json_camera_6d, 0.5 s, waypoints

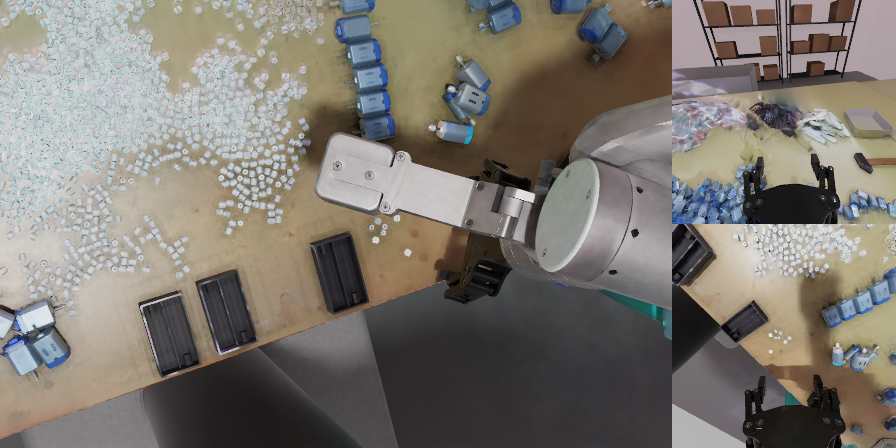R 104 5 706, -19 -1 98, 29 -95 5, 69. L -319 -203 345, -22 -97 12, 94 -18 30, 70. Camera 694, 30 8 -95
{"right": {"position": [0.104, 0.005, 0.706], "rotation": [-0.937, -0.297, -0.183, 0.293, -0.955, 0.049], "gripper": 0.069}, "left": {"position": [-0.319, -0.203, 0.345], "rotation": [0.264, -0.182, -0.947, 0.939, -0.177, 0.296], "gripper": 0.070}}

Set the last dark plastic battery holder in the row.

{"right": {"position": [0.213, -0.035, 0.738], "rotation": [-0.766, -0.636, -0.090, 0.623, -0.770, 0.135], "gripper": 0.070}, "left": {"position": [-0.319, -0.203, 0.345], "rotation": [0.264, -0.182, -0.947, 0.939, -0.177, 0.296], "gripper": 0.070}}
